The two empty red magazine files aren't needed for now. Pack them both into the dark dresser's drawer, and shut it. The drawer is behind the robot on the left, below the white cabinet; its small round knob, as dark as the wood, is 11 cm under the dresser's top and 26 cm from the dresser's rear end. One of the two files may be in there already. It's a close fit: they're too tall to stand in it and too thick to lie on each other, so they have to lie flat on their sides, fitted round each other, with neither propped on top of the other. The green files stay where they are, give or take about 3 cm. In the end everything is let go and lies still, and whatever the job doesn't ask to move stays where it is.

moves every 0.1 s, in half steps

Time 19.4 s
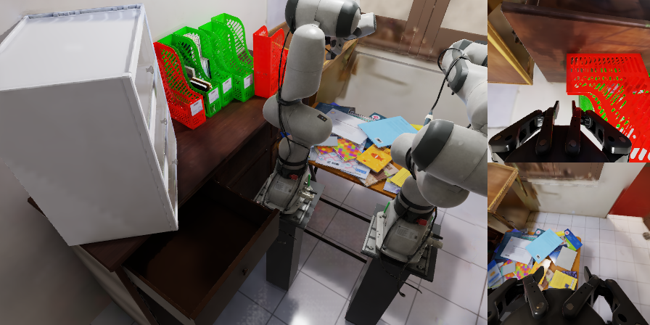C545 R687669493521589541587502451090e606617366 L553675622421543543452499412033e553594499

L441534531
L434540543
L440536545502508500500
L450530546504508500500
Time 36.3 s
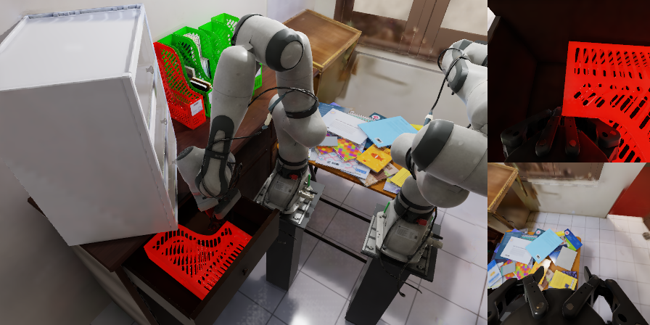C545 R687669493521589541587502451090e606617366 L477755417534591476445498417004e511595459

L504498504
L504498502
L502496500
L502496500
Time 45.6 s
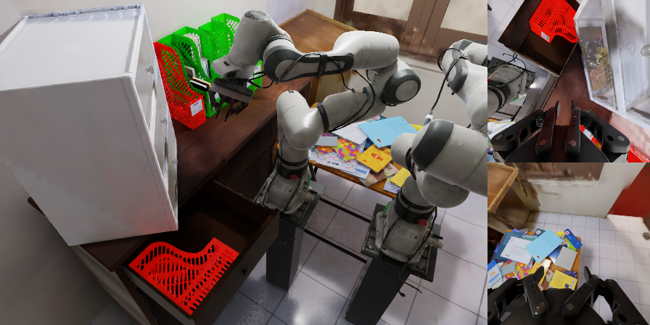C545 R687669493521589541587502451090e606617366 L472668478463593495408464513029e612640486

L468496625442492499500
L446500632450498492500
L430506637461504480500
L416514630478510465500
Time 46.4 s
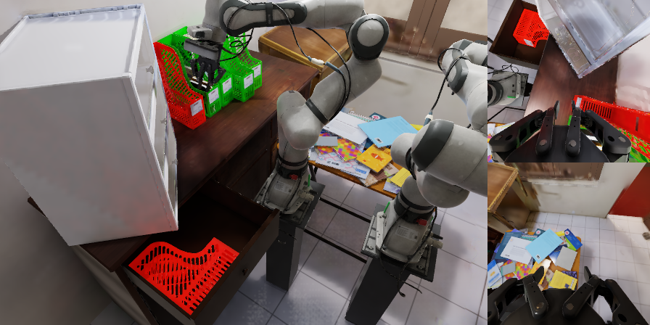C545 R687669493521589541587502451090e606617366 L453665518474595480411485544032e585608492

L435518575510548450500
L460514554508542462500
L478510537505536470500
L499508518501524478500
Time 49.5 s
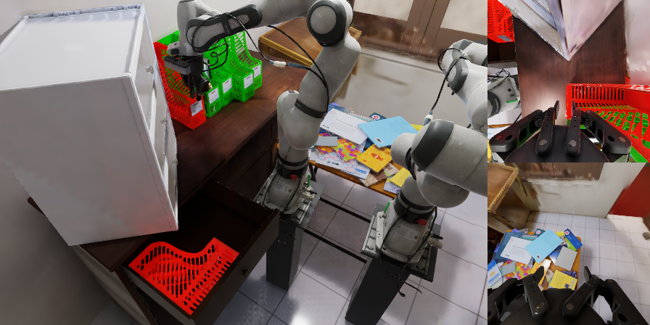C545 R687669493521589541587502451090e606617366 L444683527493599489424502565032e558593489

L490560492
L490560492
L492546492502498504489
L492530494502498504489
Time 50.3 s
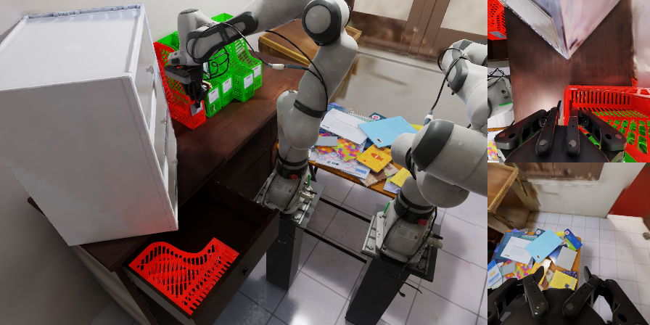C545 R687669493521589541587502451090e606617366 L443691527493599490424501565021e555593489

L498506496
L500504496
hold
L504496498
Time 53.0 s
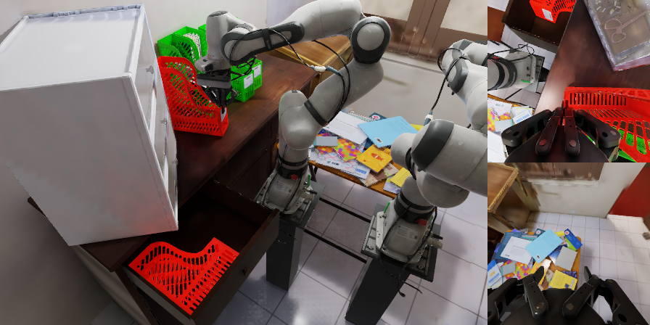C545 R687669493521589541587502451090e606617366 L471689512495599487403499525004e588608486

L516516499502484506497
L508508500502492506497
L502504500502494504497
L500502500502496504497
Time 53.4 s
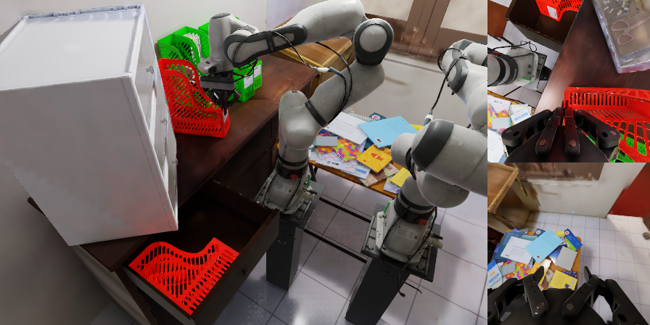C545 R687669493521589541587502451090e606617366 L473691512495599487402498521004e590609486

hold
hold
hold
hold
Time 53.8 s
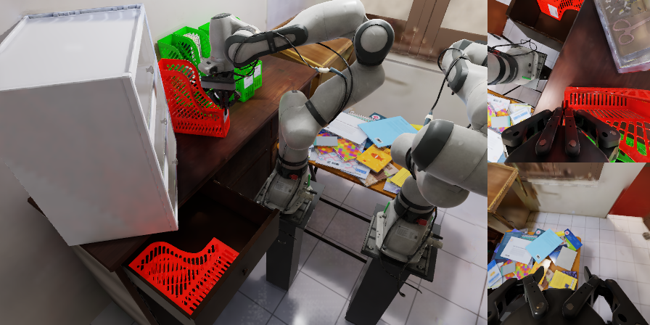C545 R687669493521589541587502451090e606617366 L473691513495599487402498520004e590610486

L496500498
L494500498
L494500498
L492498498
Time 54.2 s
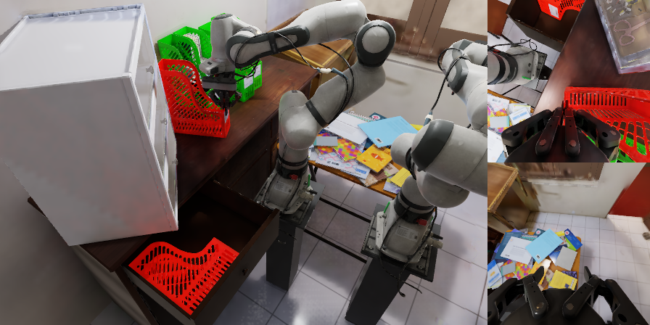C545 R687669493521589541587502451090e606617366 L473691512494599487402497519004e591611486

L494498500
L494498500
L496498502
L496498502
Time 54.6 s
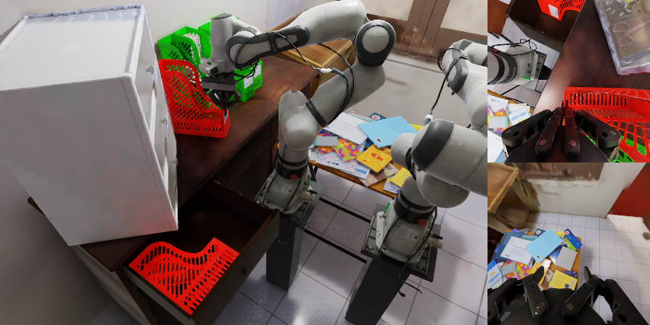C545 R687669493521589541587502451090e606617366 L473691512494599487402496519004e591611486

hold
hold
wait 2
L500500502500502500525
L500500502500502500525
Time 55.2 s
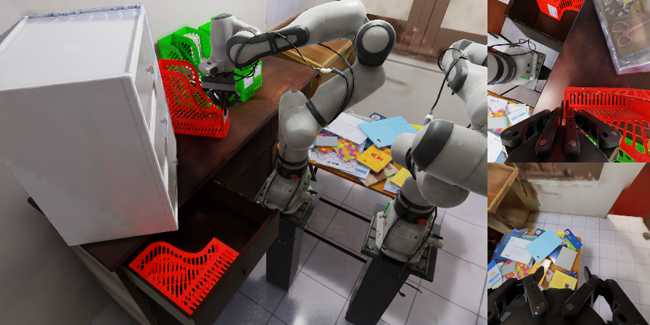C545 R687669493521589541587502451090e606617366 L472691512493599487402495519011e591611486

L502500500500502498523
L504502500500500498513
L506502498
L506502498
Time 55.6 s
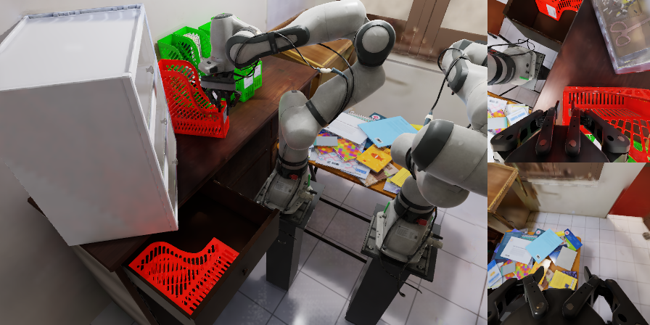C545 R687669493521589541587502451090e606617366 L472691512493599487402495520029e591611486

L506502498
L506502498
L506502498
L506502498
L506502498
L506502498
L504500500512500495500
L502498500524500493500
L502494500543502488500
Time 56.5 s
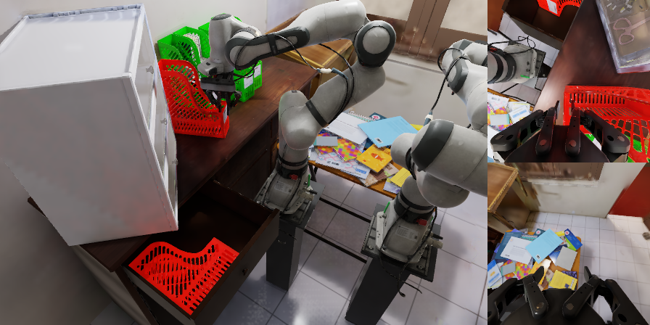C545 R687669493521589541587502451090e606617366 L472690512495600494402496519029e591611485

L502494498555504486500
L502492500565504485500
L504494502569504483500
L504494506563504485500
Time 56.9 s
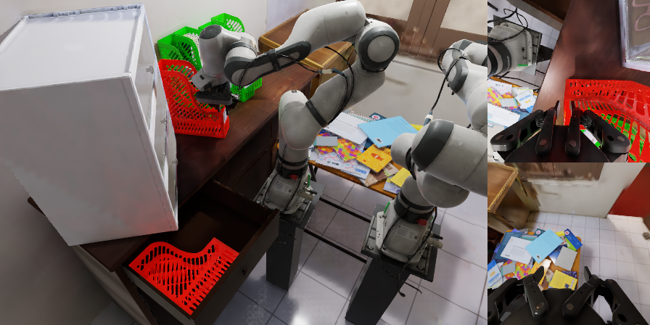C545 R687669493521589541587502451090e606617366 L472688511502597525402497518029e589608481

L504496508557504486500
L502496510547504488500
L502496510540504490500
L502496510536504490500
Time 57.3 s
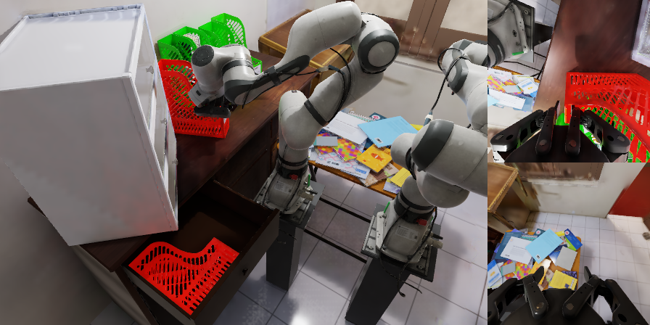C545 R687669493521589541587502451090e606617366 L472688511508588548402498518029e585605477

L500496508532504491500
L500498508522504493491
L500500508514504497491
L500500508506504498494
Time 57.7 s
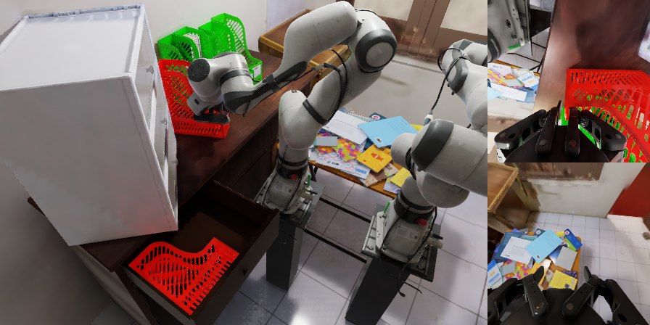C545 R687669493521589541587502451090e606617366 L473687511510582557402499519020e582603475

L500498508
L500498508
L500496508
L500498506
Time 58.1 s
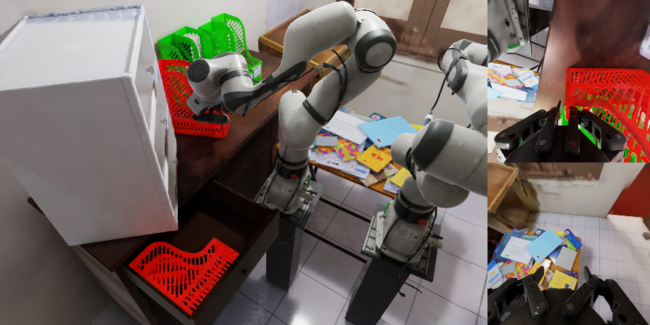C545 R687669493521589541587502451090e606617366 L473687511511581557402499520020e581602474

L498498504
L498498502
hold
L498498500500500500480
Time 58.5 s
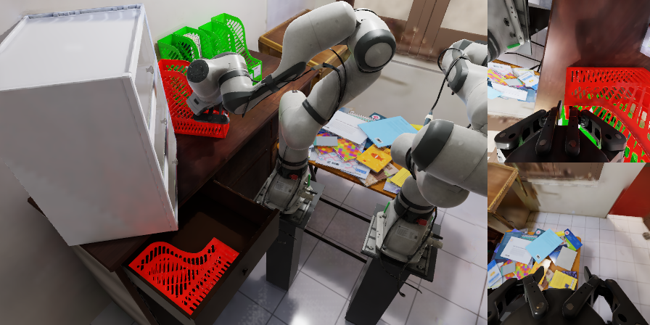C545 R687669493521589541587502451090e606617366 L473687512511581558402499520019e581602474

L498498500500500500480
L500500500500500500483
L500500500500500500494
hold
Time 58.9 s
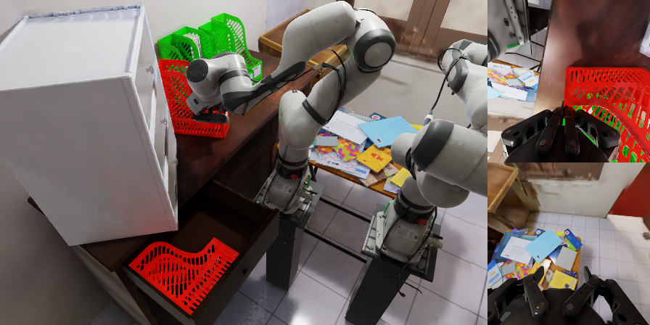C545 R687669493521589541587502451090e606617366 L473687512511581558402499520004e581602474

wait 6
L500480500
L500462500
L500446500
L498438498
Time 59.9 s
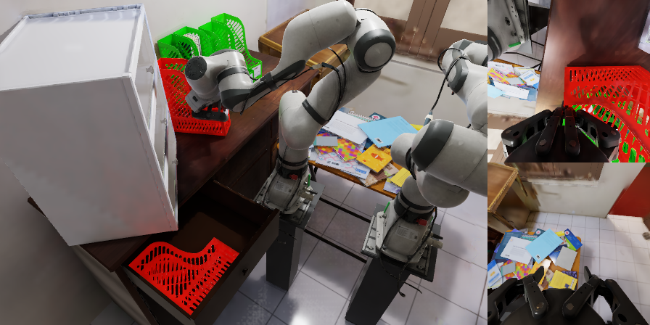C545 R687669493521589541587502451090e606617366 L473684513513580558402499522004e581602474

L498452496
L498466494498494500497
L500480492496494500497
L502488490496494500497
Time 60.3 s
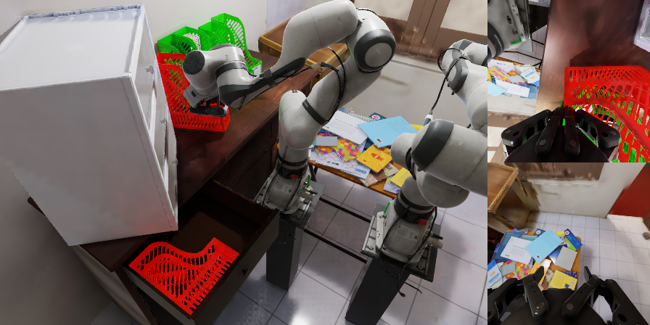C545 R687669493521589541587502451090e606617366 L472680513513580559403499522004e581602474

L502490490496494500497
L502490490496494500497
L502490490496496502497
L502494490
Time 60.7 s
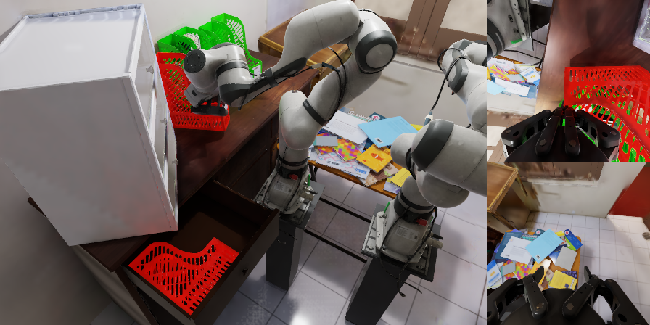C545 R687669493521589541587502451090e606617366 L472679513512580559402500521004e582603474

L500498492
L500500494
L500504496
L500504498
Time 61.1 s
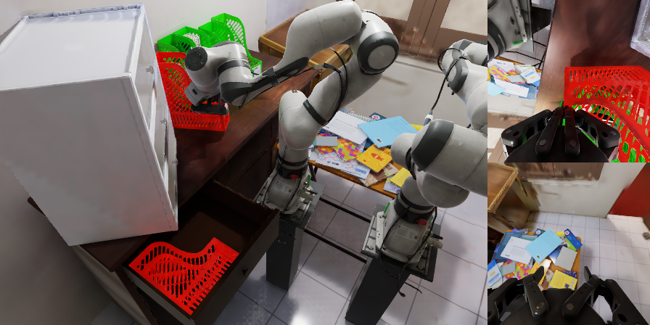C545 R687669493521589541587502451090e606617366 L473678512511581558402499520004e583603474

L500504500
hold
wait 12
L492502492506508510497
L489504483511516521497
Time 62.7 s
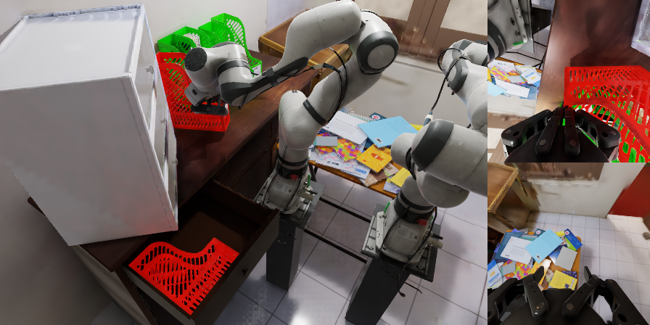C545 R687669493521589541587502451090e606617366 L473678512511581558402498522004e583603474

L481506469520530539497
L474510457528538551497
L470514447531544563497
L473516443533548570497
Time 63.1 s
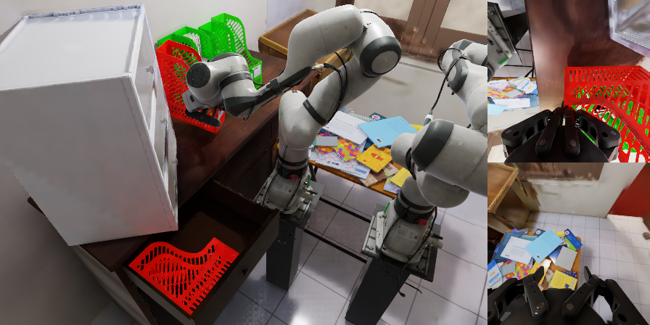C545 R687669493521589541587502451090e606617366 L470679505505574567412472538004e583604470

L479516433531550573497
L485516425527552577497
L501512394517548573497
L516508369505546570497
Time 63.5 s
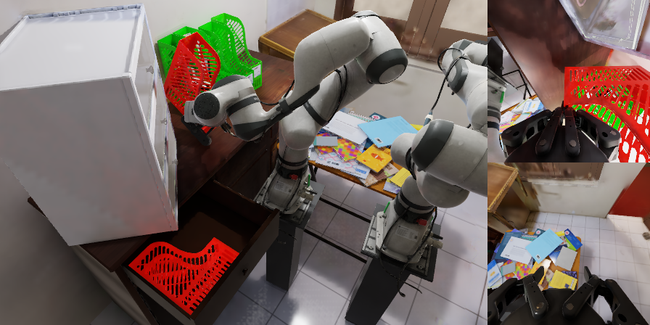C545 R687669493521589541587502451090e606617366 L469682490497567574440439552004e584605465

L537498347490538548497
L555484334479530527497
L568474329472526501497
L574474325469524485497e468480489
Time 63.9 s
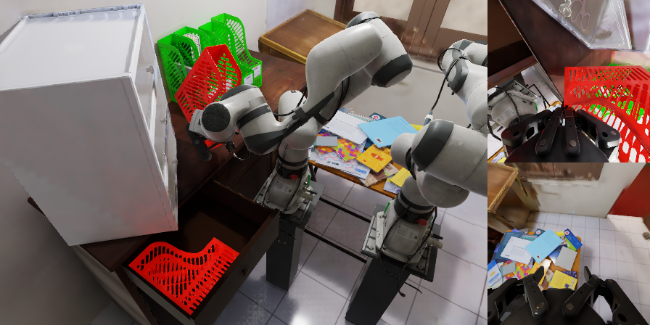C545 R687669493521589541587502451090e606617366 L477682465498575566457440567004e585606464

L572484325471526469497e425456471
L566496321476528459497
L556514320484532455497
L546526318492536454497
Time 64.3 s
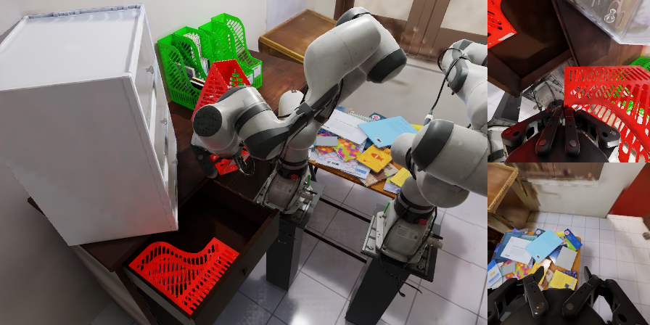C545 R687669493521589541587502451090e606617366 L488682438516582554457456579004e575601461

L534540323502534460497
L524550329510532466497
L513548350515526479497
L506544368517522487497
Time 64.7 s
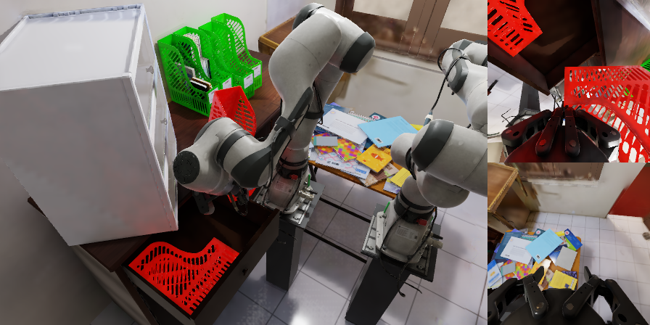C545 R687669493521589541587502451090e606617366 L493691415532578554464458583004e548593455

L491536387520516501497
L478534399522512511497
L465534392523514531497
L457536386526514549497
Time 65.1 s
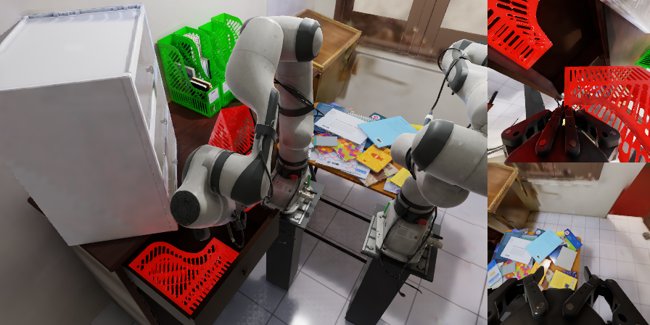C545 R687669493521589541587502451090e606617366 L490697400527576559474447580004e517594456

L455522392523518565497
L456506402521520577497
L458480418510526583497
L457458430500528586497
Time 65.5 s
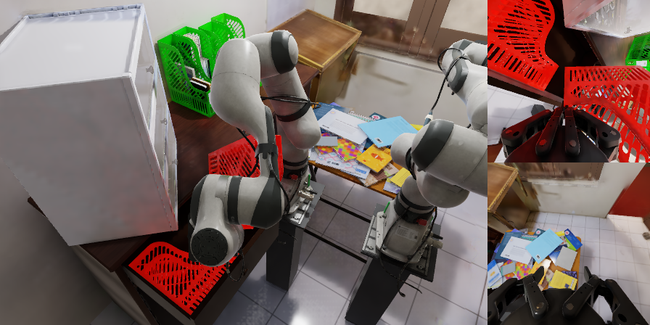C545 R687669493521589541587502451090e606617366 L484700384505578562505437578004e504601449

L459436442484532583497
L458424450472532581497
L460416460457532572497
L461412470449532568497
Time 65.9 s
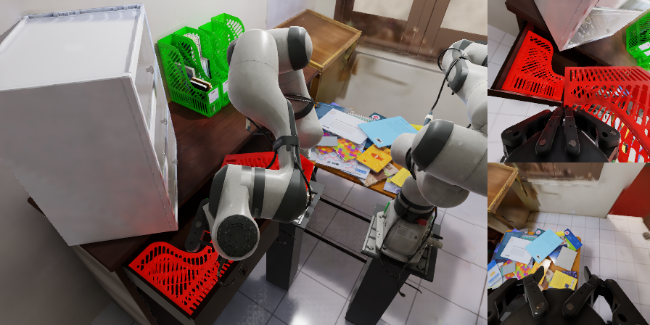C545 R687669493521589541587502451090e606617366 L480691373486585550539458582004e514597449

L470420489447528556497
L478430505450528544497
L481444517456524536497
L479454521463520530497e682498544
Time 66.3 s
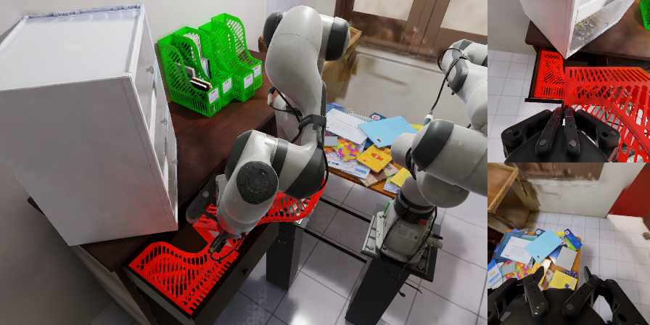C545 R687669493521589541587502451090e606617366 L478681367475592529555489583004e537591457

L483472525477514521497
L485488527489506514497
L487500523496502508497
L489506518
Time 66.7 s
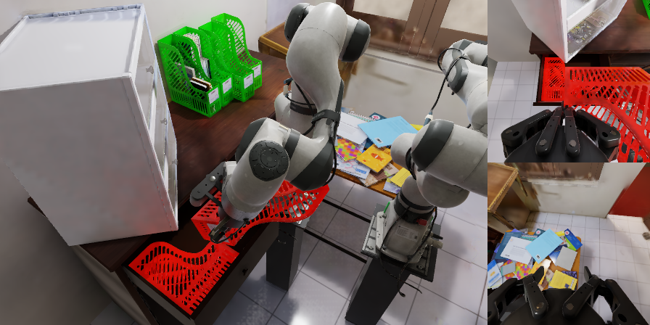C545 R687669493521589541587502451090e606617366 L477678369469592524560499580004e549591460

L489506514
L491506512
L494502510
L496500506
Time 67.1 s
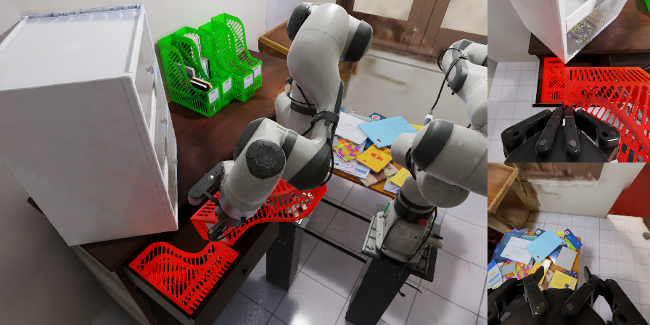C545 R687669493521589541587502451090e606617366 L476679370469592523560500580004e550592460

hold
hold
hold
hold
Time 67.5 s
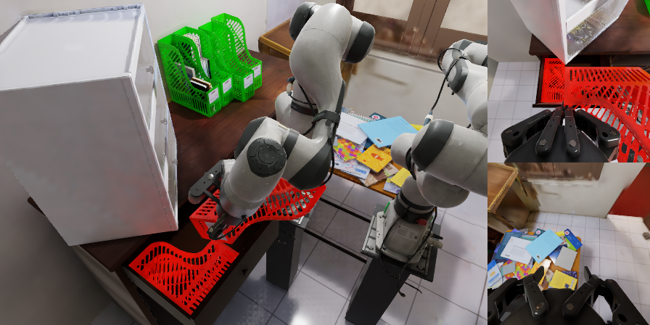C545 R687669493521589541587502451090e606617366 L476678371468592523559500580004e552592460

hold
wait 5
L492528502504502498497
L484556503506502500497
L474588507508504500497
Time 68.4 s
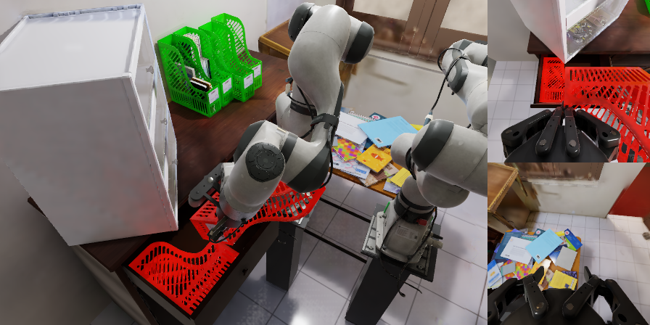C545 R687669493521589541587502451090e606617366 L475682371469592524559498581004e550592459

L464608510510504502497
L458618510508504502497
L456620508506502500497
L452614510506500504497
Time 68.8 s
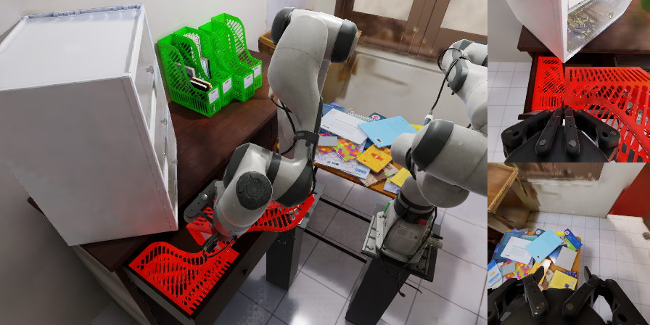C545 R687669493521589541587502451090e606617366 L469698375469590529559495580004e538591457

L449608514506500506497
L453590516506500508497
L457574516504500510497
L457558518503502512497
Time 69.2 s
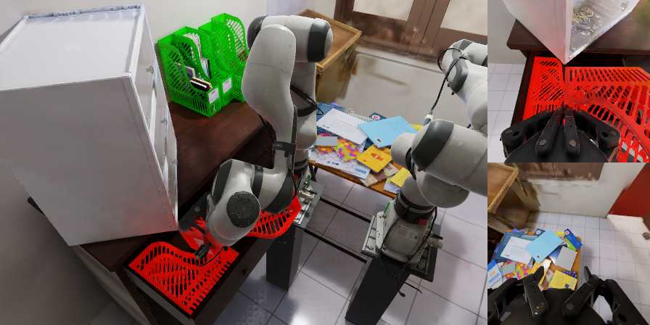C545 R687669493521589541587502451090e606617366 L462710379466588532559493580004e523593456

L457548524503502512497
L455542526505502512497
L455540528505502512497
L453540528503502512497
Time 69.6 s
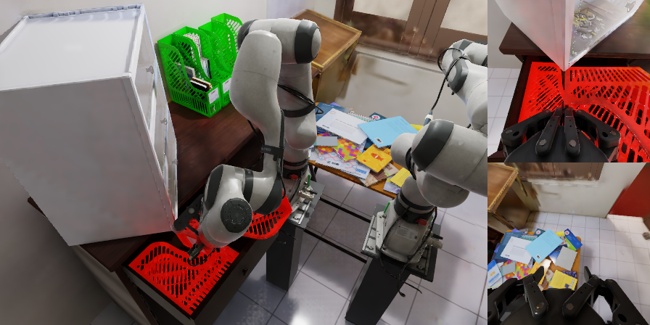C545 R687669493521589541587502451090e606617366 L455716384463586535560493580004e517594456

L453540530503502512497
L451540530503500512497
L451538530501500512497
L451536530500500510497
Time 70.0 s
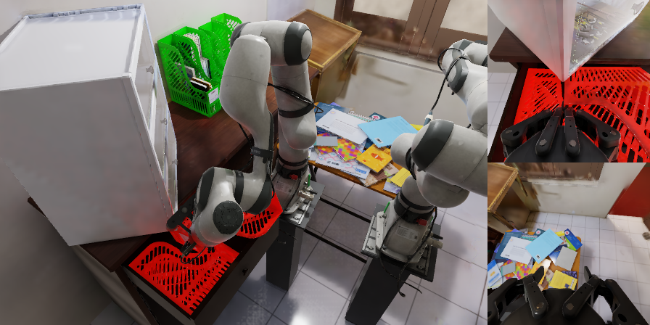C545 R687669493521589541587502451090e606617366 L448720389461584537561494579004e512595456

L451534530500500510497
L448532534503500514497
L448534536507500518497
L452540534513498527497
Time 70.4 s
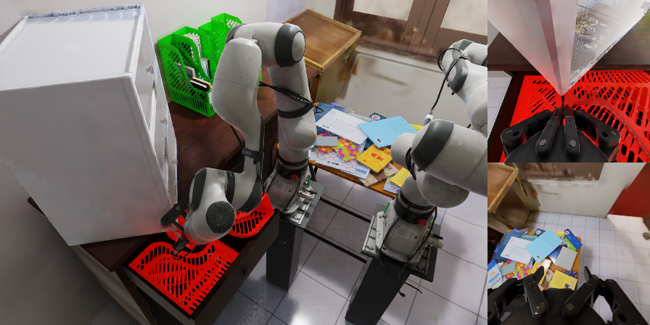C545 R687669493521589541587502451090e606617366 L441724394458582538562495578004e509596457

L452542534519498533497
L463542530522498537497
L469542523524498537497
L475536513522498537497e438548455
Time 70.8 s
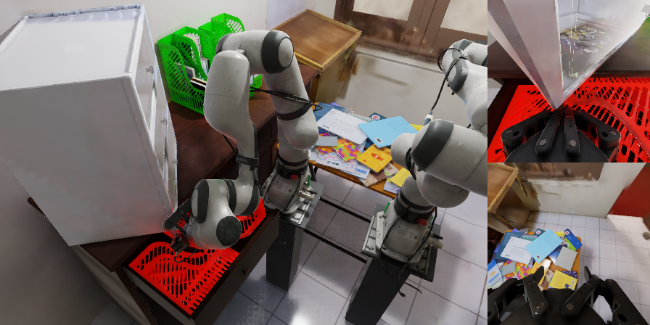C545 R687669493521589541587502451090e606617366 L435730401446570546562496579004e500601454

L478532505520496537497
L478534499513496533497
L478538499509496530497
L480542499503496524497
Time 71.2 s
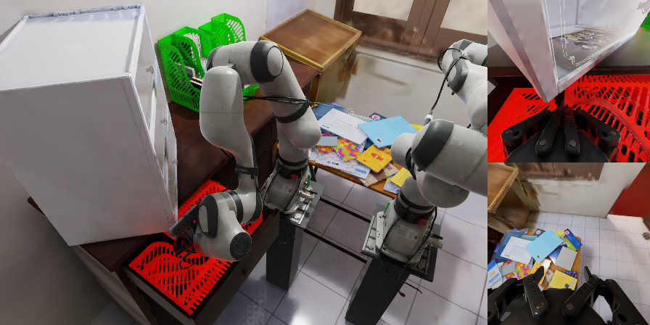C545 R687669493521589541587502451090e606617366 L433735403437560550561499579004e494606450

L482544497501496520497
L484546497499496516497
L484546497497494516497
L488534493499494514497
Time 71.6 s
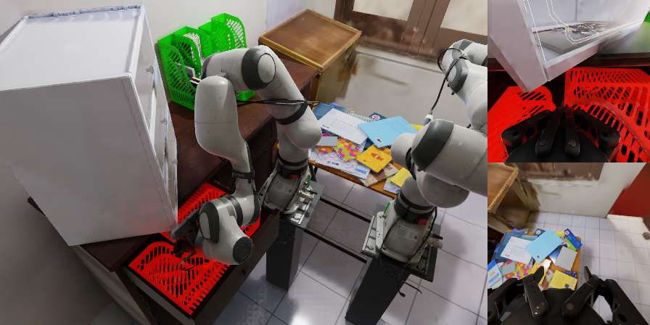C545 R687669493521589541587502451090e606617366 L431741405435558549561502579004e490609448

L492520490499496512497
L495510488502496510497
L495502486502496510497
L495500488502496510497
